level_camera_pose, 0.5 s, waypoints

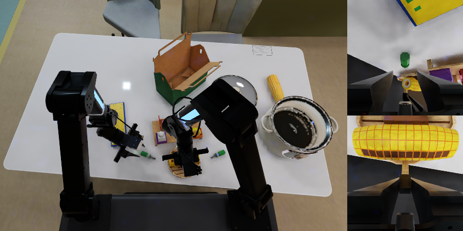R 50 826 141, 8 87 -49, 99 1 16, 17. L -142 865 217, 65 71 -28, 40 0 92, 45. Camera 912, 0 92 40, 100 0 0
R512707285508587451599501516017 L465716304565571472540500592045

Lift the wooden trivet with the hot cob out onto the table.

R512710285507587452599501517042 L464716304565571472540500592044
